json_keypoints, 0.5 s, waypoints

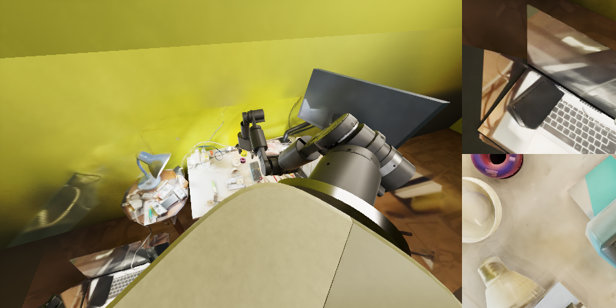R 501 -657 116, 4 -21 -98, -98 -20 1, 78. L 596 409 98, 74 1 -68, 1 -100 0, 78. Base. Head -49 46. Camera 98 -46 876, 46 -52 -72, -75 -67 0
{"right": {"points": [496.3, -631.8, 233.3, 548.6, -647.2, 115.7, 453.1, -667.1, 116.3]}, "left": {"points": [507.4, 407.4, 178.5, 596.4, 359.8, 97.3, 595.4, 457.4, 97.7]}, "base": [0.0, 0.0, 0.000], "head": [-0.851, 0.799]}

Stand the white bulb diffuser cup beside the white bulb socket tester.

{"right": {"points": [496.3, -632.0, 233.3, 548.6, -647.4, 115.8, 453.0, -667.3, 116.4]}, "left": {"points": [507.3, 407.6, 178.5, 596.2, 359.9, 97.3, 595.5, 457.5, 97.7]}, "base": [24.1, -3.7, 0.030]}
